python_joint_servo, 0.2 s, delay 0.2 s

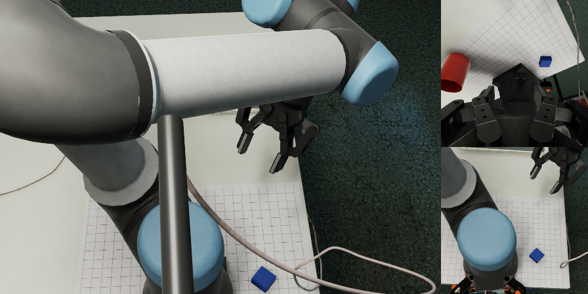R joints -240 -104 128 -78 -101 -15, 175 -129 181, -46 39 -80, -65 -76 0, 55. Camera -338 -38 918, 58 -3 -81, -5 -100 0
arm.servo_j([-4.180, -1.814, 2.227, -1.370, -1.771, -0.267])
arm.gripper.move(0.055)

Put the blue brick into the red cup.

arm.servo_j([-4.404, -1.483, 2.344, -1.576, -2.002, -0.355])
